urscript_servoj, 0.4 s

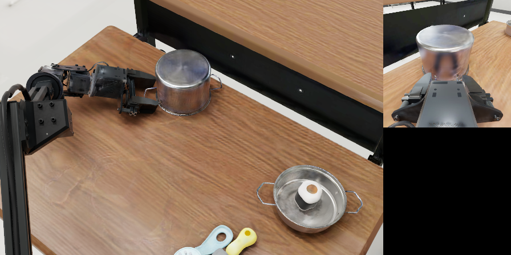R joints 47 62 -32 -72 81 121, 418 227 16, 66 -67 -35, -71 -70 0, 46. Camera 24 -156 613, 50 37 -78, 60 -80 0
servoj([0.8171, 1.0865, -0.5505, -1.2552, 1.4133, 2.1178])
rq_move(30)

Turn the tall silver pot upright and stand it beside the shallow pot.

servoj([0.8243, 1.0444, -0.5233, -1.2500, 1.4226, 2.1037])
rq_move(158)
